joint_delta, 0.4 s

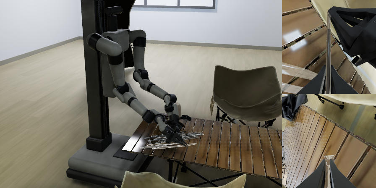R joints 15 -19 29 -97 36 32 -2, 573 -265 71, 88 -5 -48, -45 -43 -78, 6. L joints 4 -16 -22 -71 2 41 -25, 500 -192 63, 28 -78 -57, -51 -62 60, 7. Torso joints 400. Base. Camera 868 -1673 875, -34 88 -34, 93 36 0

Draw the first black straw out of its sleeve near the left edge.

R500500500500500500500515 L497498500503498496500493 B500500500
